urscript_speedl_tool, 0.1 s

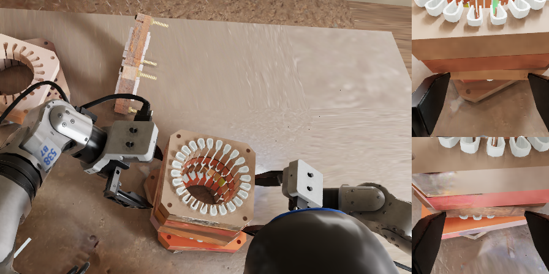R 244 641 251, -83 55 12, 15 2 99, 73. L 95 638 274, 83 55 -12, -16 1 -99, 73. Camera 706, 23 85 47, 96 -26 0

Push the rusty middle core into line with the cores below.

speedl(in_tool([-0.010, 0.004, -0.015, 0.15, 0.01, -0.10]), a=5) # right
rq_move(28) # right
speedl(in_tool([0.011, 0.019, 0.016, 0.11, 0.02, -0.06]), a=5) # left
rq_move(28) # left
